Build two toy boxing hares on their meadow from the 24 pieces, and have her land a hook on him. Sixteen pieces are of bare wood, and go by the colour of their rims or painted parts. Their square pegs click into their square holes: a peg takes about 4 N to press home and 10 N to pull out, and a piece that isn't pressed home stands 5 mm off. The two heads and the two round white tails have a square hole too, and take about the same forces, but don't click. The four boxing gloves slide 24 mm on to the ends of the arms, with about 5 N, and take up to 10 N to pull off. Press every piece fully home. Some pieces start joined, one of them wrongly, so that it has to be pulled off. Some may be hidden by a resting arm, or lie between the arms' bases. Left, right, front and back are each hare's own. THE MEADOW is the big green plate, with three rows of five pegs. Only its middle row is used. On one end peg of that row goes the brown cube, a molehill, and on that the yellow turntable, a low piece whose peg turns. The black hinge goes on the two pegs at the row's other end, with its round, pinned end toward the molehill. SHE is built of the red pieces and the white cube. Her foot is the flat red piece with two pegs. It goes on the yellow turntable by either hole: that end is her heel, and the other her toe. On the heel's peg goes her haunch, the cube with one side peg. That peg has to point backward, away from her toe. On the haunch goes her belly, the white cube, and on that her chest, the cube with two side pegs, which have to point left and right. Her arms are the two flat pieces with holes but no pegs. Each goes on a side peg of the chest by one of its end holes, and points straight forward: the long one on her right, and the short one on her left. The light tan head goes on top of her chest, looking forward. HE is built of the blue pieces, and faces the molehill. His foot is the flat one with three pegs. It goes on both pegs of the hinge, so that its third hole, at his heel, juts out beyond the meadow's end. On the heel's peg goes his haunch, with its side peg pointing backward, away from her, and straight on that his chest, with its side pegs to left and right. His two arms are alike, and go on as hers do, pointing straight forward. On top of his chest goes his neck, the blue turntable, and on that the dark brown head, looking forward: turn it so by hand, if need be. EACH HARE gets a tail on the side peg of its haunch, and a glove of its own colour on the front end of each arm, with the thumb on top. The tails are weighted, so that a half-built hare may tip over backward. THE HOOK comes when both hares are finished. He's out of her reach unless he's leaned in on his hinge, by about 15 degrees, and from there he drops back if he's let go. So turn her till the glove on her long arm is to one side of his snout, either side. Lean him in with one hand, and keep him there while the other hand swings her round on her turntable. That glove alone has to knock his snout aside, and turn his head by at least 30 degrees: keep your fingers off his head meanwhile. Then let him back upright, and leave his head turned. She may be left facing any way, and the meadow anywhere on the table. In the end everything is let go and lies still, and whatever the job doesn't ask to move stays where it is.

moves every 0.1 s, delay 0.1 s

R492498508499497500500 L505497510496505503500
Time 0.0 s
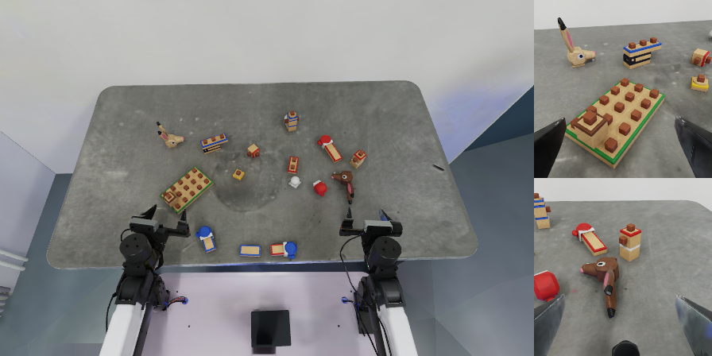C561 R575702336503528596600501497088 L431701337512531594599500487088

R484497516498494500500 L509494519493511507500
R480493521500494500500 L511485528496514507500
R480488522503495500500 L511483532499514506500
R479489522504495500493 L510491533499513506492
R479491522503495500493 L509494533499512505492
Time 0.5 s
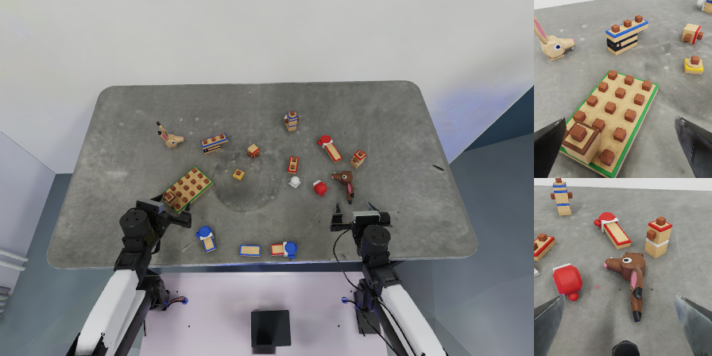C561 R566705342493535593600500507087 L434704347522546586596505473086

R478493522503495500494 L508495533498512505493
R477494522503495500500 L508496533498512505500
R477495521502495501500 L508498532497513505495
R477496521502495501500 L508499531496513505500
R476498520501495500495 L509500530495513505495
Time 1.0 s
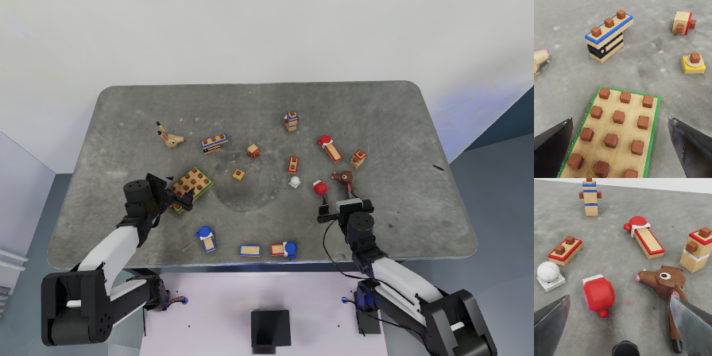C561 R555707351484537592598499518080 L437706361533556576589509455076

R476499520501494500495 L509501529495513505500
R477499521501494500500 L509502529494513505495
R476499521501494500500 L510502529494513505500
R475500520500493500500 L511503528493514505495
R475502520500493500500 L511504527493514505500
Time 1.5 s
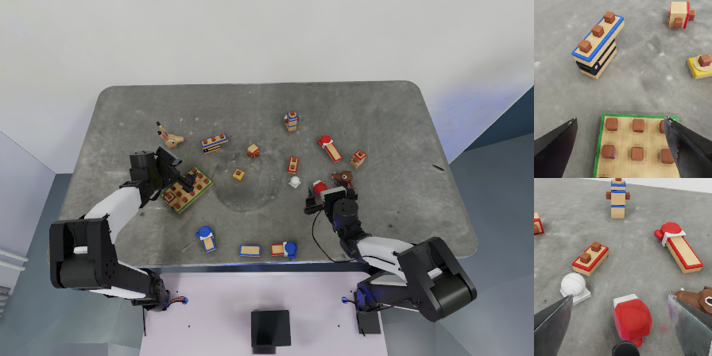C561 R544709359475538589596499527076 L440707376540566563578511439068

R475503520499493499495 L510504527493514505495
R475503520499493499495 L510503526493513505500
R475504519499493499500 L510502526493513505494
R475507518499493499500 L511503526493513504495
R475506518499493499500 L510503525492512504494
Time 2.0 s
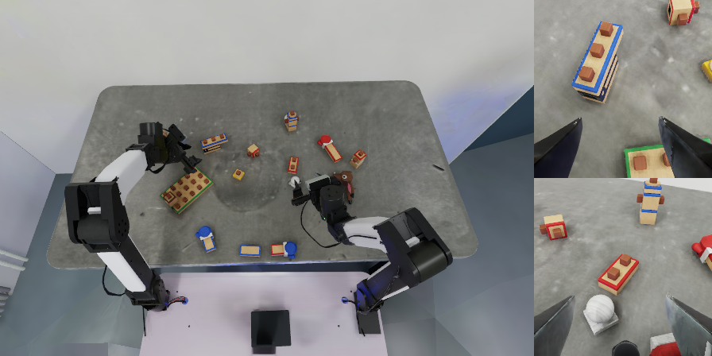C561 R532711368466541585593499537071 L443709391544576548564510424060

R475505519499493499500 L510503523492511504500
R473505521498492499494 L509503519493510503500
R470508522497492498494 L507505516493510503500
R469509523497491498500 L507506515494509503500
R480508514498494498500 L506505508495507502500
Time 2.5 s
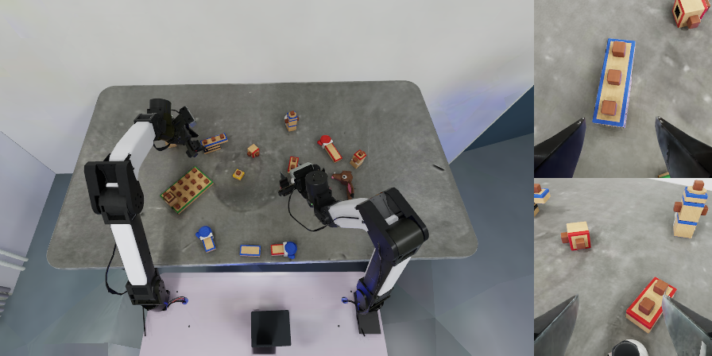C561 R521713376458543580588499547066 L446709402545582535553507415056

R480508514498494499500 L506505505495506502500
R473508520498492499500 L505504506496506502500
R469509523497491498500 L506506507495507502500
R480508514497494498500 L505505503496505501500
R484509510497495498500 L505507500495505501500
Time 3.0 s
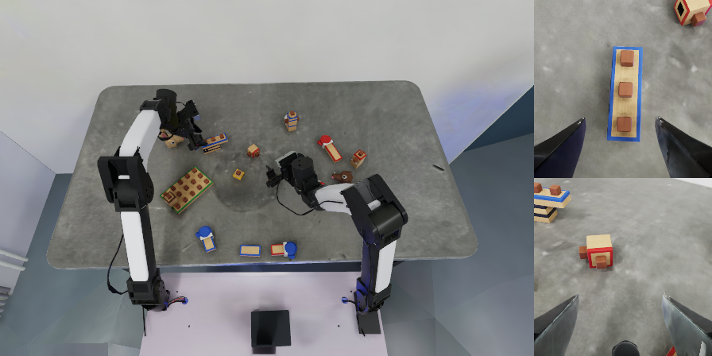C561 R508716386449546573582499558066 L447711407545586525544504410056

R482508513498494499500 L506506503496506502500
R479508514498494499500 L505506501496505501500
R482508512498494499500 L504505497497503500500
R485508510498495498500 L502503497
R490507507498496499500 L502502499
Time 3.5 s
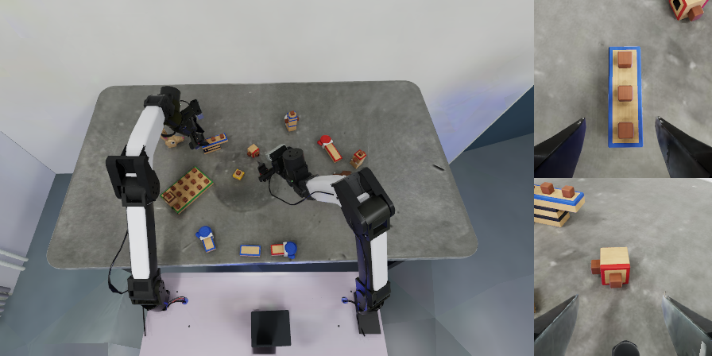C561 R500718391444548568577500563066 L448713408544588520539501408056

R492506505499497499500 L502501499
R492506505 L502500500
R492506505499498499500 L502501500
R492506505499497499500 L502501499
R493506505499497499500 L502502499
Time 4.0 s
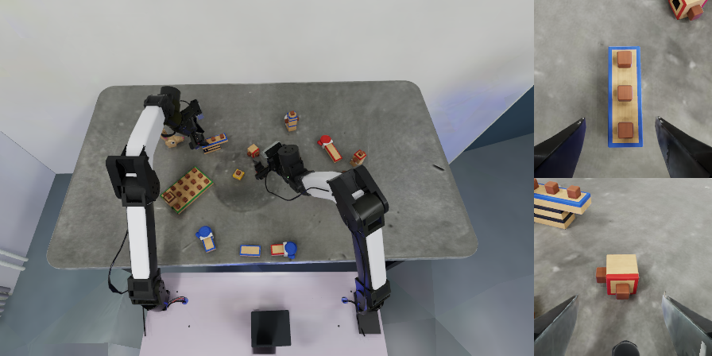C561 R496719394442549565575500567066 L448713408544588519539501408056

R493506505499497499500
R494505504
R496505502
R498504502
R499504501
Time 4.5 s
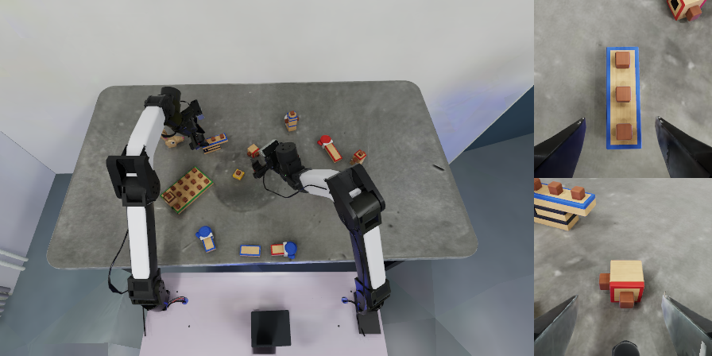C561 R494720395440550563573500568066 L449713408544588519538500408056

R499504501
R499504501
R499504501
R499502501
R500501501
hold
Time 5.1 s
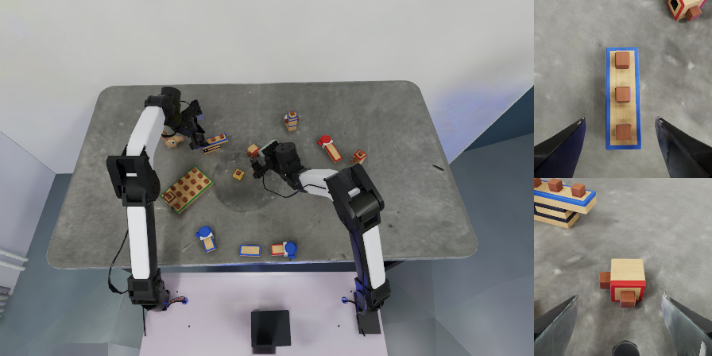C561 R494721395440550563573500569066 L449713408545588519538500408056

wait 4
R494506508 L505509502
R487511515 L510518504
R486513515 L512521505
R487511512 L510518505
R491508509 L505511506
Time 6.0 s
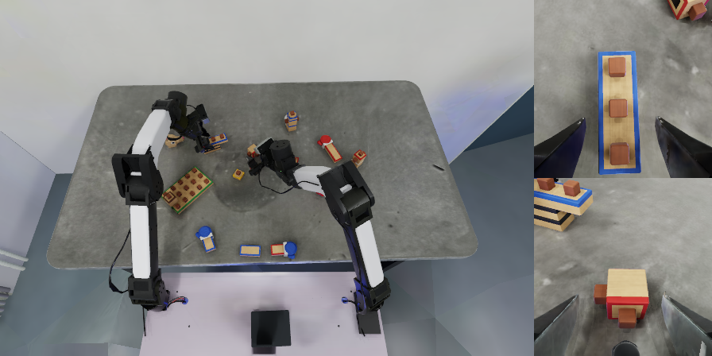C561 R489724400440550562572500569066 L453719408545587518537499407056

R494506506 L503508505
R497503503499500500489 L500505503501499501488
R498501501499500500489 L499502502501499501488
R499501499499500500460 L498501502500499501460
R499501499500500500460 L498499502500499501460
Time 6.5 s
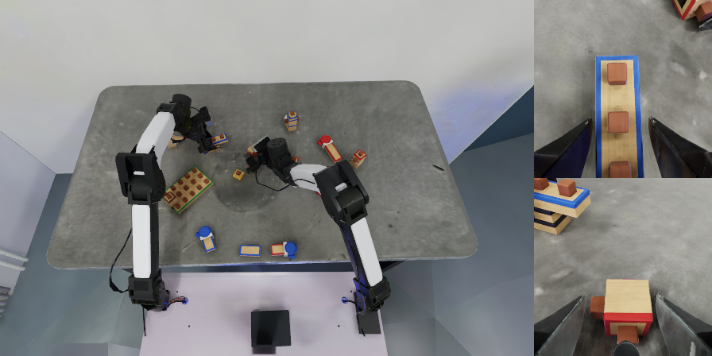C561 R487726403440550562572500570056 L454722409545587518537500407045

R500501499500501500460 L498499501500499501470
R500501499500501500460 L498499501500499501470
R500500499500501500460 L498499501500499501470
L498499501
R500490499 L498489500
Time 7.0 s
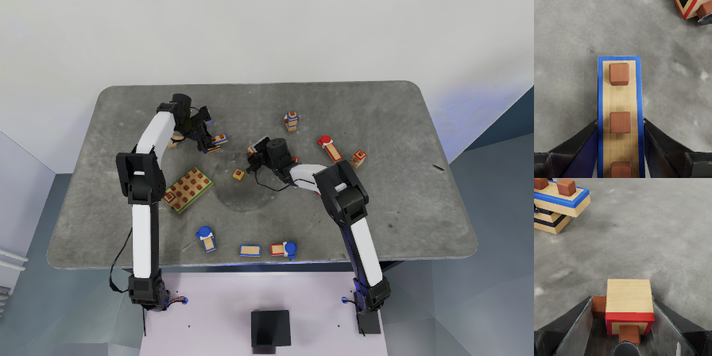C561 R487726403440550562572500569042 L454722409545588518538500407031

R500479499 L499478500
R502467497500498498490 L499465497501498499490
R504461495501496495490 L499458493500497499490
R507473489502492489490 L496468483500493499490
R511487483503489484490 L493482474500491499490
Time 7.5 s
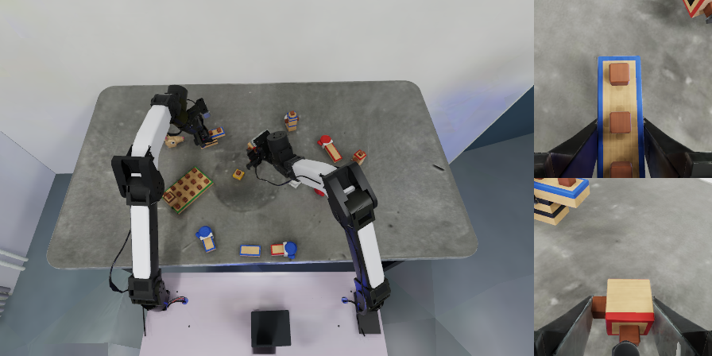C561 R488715401441553561570497571042 L453711407544588519541500409031

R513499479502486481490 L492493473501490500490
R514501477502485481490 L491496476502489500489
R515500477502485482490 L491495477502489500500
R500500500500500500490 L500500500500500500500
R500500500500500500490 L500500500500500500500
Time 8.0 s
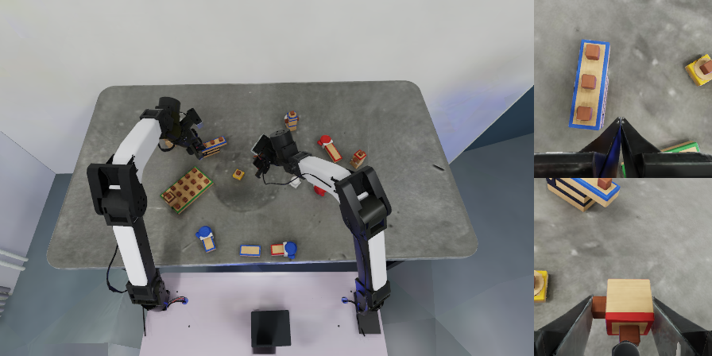C561 R493714392445566552553480582042 L450707395540588524553499415000

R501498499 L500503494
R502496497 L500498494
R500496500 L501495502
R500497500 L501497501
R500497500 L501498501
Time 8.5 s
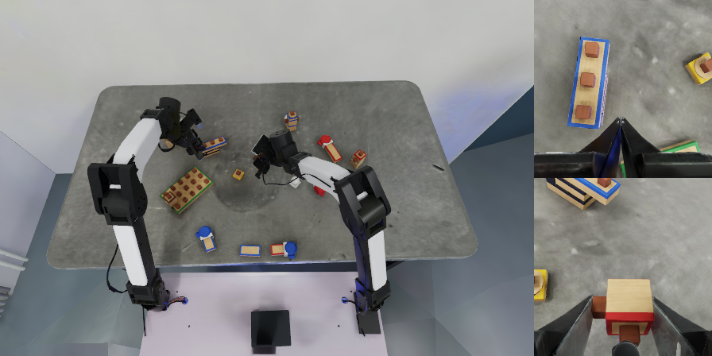C561 R494715392445566551553480582042 L450708394540589523553498416000

R500497500 L500497507500501502514
R500497500 L499497513499503505509
R500497500 L499500514498504506518
L499504509496504506512
L499503506496504506518
L498503505497504506512
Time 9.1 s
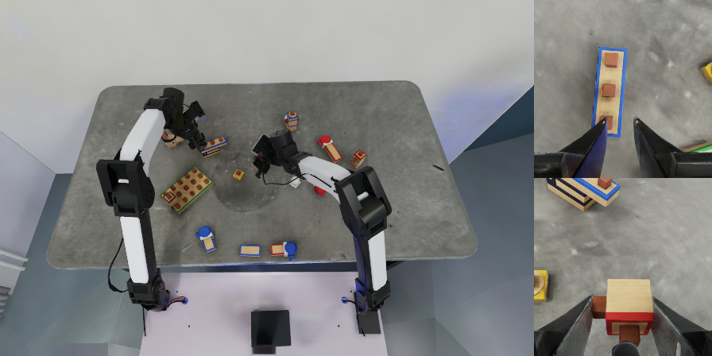C561 R494714392445566552553479582042 L449707400534592521551501414023

L499503502498503504507
L499504502497503504516
L499504504497503505515
L499505502497503504508
L498507501496504506508
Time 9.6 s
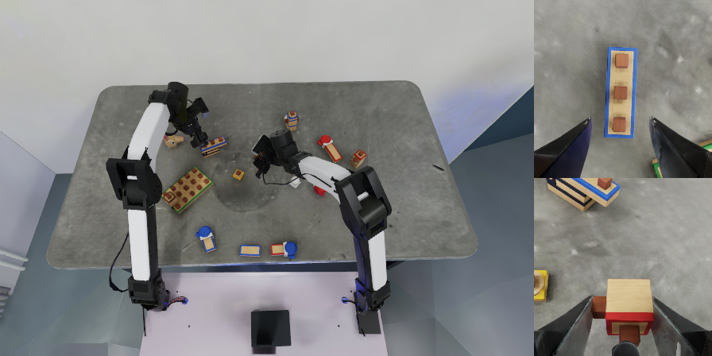C561 R494714392445566552553479582042 L449707403528594517548502412047

L497507502496505508507
L498507499496505506500
L499505496497503503500
L499503497
L500502499
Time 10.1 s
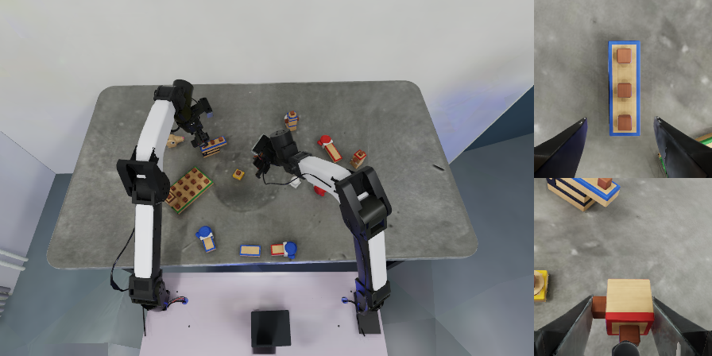C561 R494714392445566552553479582042 L448709404522597513543502410053

hold
hold
L500502499
hold
R505501492501495493490 L502511500
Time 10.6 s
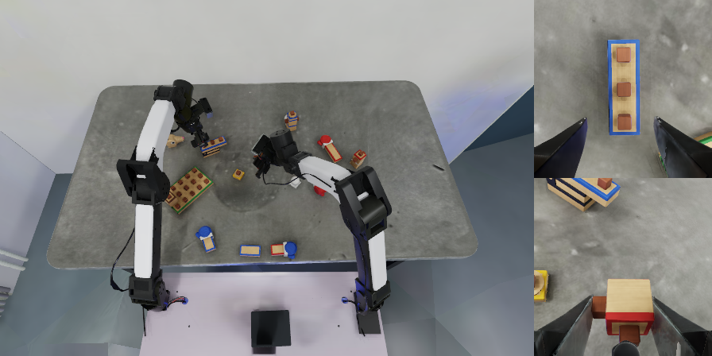C561 R494714392445566552553479582042 L448709404522597513543502410053

R510501484502490487490 L504521501498500500500
R513502479502487483490 L505522503
R514505477502486481490 L505520504
R515506476501486481490 L504518503
R516506475501485481490 L503514503500499500500
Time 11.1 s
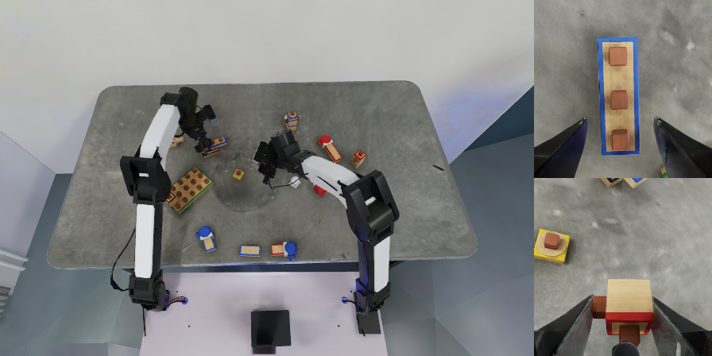C561 R498713384451575545533468589042 L450718404521597510542500409053

R516505475501485481490 L502509503
R516505475501485481490 L501507502
R516505475501485482490 L501504502500499500490
R516505475501486482490 L501503501500499499490
R516504475501486482490 L500502501500499499460
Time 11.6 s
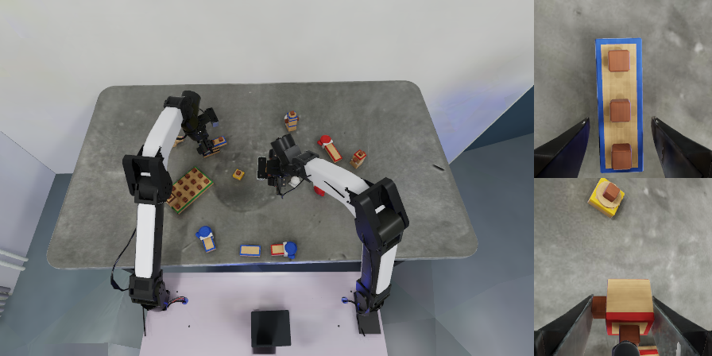C561 R505713373464585537500460592042 L450721404521597510542500409047

R516504475501485482490 L500500501500499499460
R517504476501485481490 L500499501500499500470
R517504476501485481490 L500499501500499500470
R517504475501485481490 L500499500500500500470
R517504475501485482490
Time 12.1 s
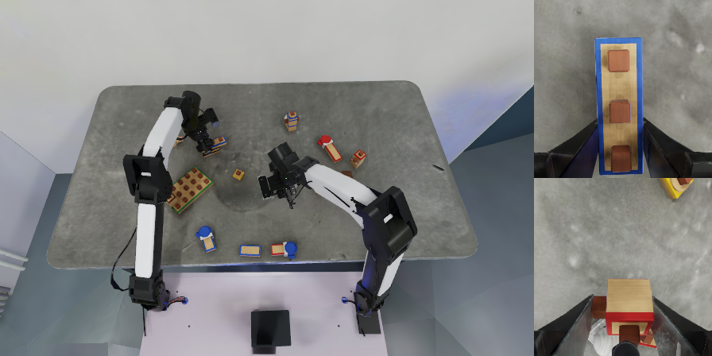C561 R512714363480592534468462587042 L450722404521597510542500409031

R518503476501486482490 L500489500
R518502476501486481490 L500479500
R517502477500486482490 L499469497503499499490
R517503477500486482490 L499466493504498499490
R513503484500491487490 L499472496505498499490
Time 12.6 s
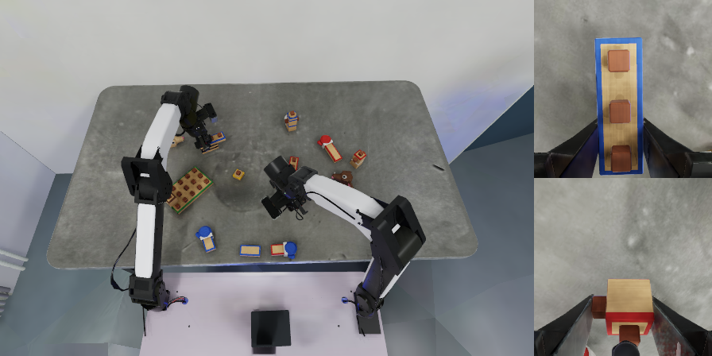C561 R519714352498594534440472575042 L450714404521597511543501410031

R513502483500490487490 L497482489503495499490
R516501480501488485490 L495492478500492499490
R518501476501486482490 L493493475500490499490
R519502477501486481490 L492491477502490500490
R519504478501486481490 L491493477501489500490
